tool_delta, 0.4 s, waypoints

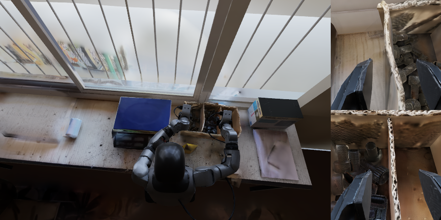R 363 1006 469, 12 64 76, 99 1 -16, 51. L 133 1004 502, 16 66 73, 98 -2 -20, 49. Camera 1112, 0 89 47, 100 0 0

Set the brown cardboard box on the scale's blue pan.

R480500520500499499494 L482499517502501503499
